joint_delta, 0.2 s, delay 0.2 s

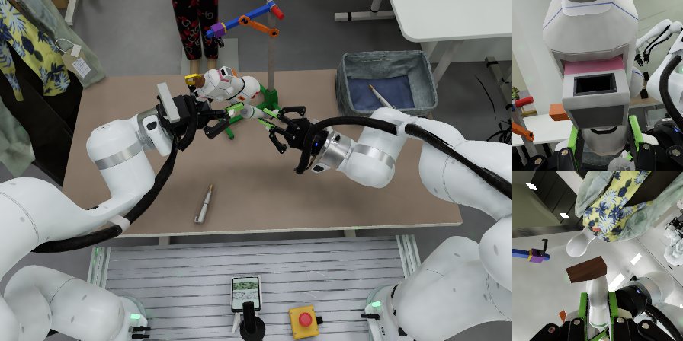R joints 48 -16 -20 -156 138 110 -18, 428 -43 275, 43 88 21, -62 46 -64, 22. L joints -18 -28 -6 -149 -127 116 149, 404 25 392, 27 -94 22, -93 -32 -20, 48. Camera -140 -8 1093, 45 -1 -89, -4 -100 -1

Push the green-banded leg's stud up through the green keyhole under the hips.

R500500500500500500500478 L478472464442349574523460
